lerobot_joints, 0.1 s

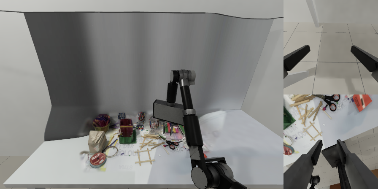R joints 166 -115 -77 -61 -26 133 28, 626 -128 220, 2 0 -100, -43 -90 -1, 29. L joints -93 -98 87 -51 27 6 -20, 654 411 -385, 75 0 -66, 0 -100 1, 82. Torso joints 407. Base. Head 0 23. Camera 129 1 645, 92 0 -40, 0 -100 0
{"right_j1.pos": 165.7, "right_j2.pos": -115.3, "right_j3.pos": -77.3, "right_j4.pos": -61.1, "right_j5.pos": -26.1, "right_j6.pos": 133.5, "right_j7.pos": 28.3, "right_grip.pos": 35, "left_j1.pos": -93.0, "left_j2.pos": -97.7, "left_j3.pos": 86.7, "left_j4.pos": -51.4, "left_j5.pos": 27.4, "left_j6.pos": 6.0, "left_j7.pos": -20.2, "left_grip.pos": 100, "t1.pos": 407.1, "forward.pos": 0.0, "left.pos": 0.0, "turn_left.pos": 0.0, "pan.pos": 0.0, "tilt.pos": 22.6}

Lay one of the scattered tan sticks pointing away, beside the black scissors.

{"right_j1.pos": 165.7, "right_j2.pos": -115.3, "right_j3.pos": -77.3, "right_j4.pos": -61.1, "right_j5.pos": -26.1, "right_j6.pos": 133.5, "right_j7.pos": 28.2, "right_grip.pos": 35, "left_j1.pos": -93.0, "left_j2.pos": -97.7, "left_j3.pos": 86.7, "left_j4.pos": -51.4, "left_j5.pos": 27.4, "left_j6.pos": 6.0, "left_j7.pos": -20.2, "left_grip.pos": 100, "t1.pos": 407.1, "forward.pos": 10.0, "left.pos": 2.0, "turn_left.pos": 0.0, "pan.pos": 0.0, "tilt.pos": 22.6}
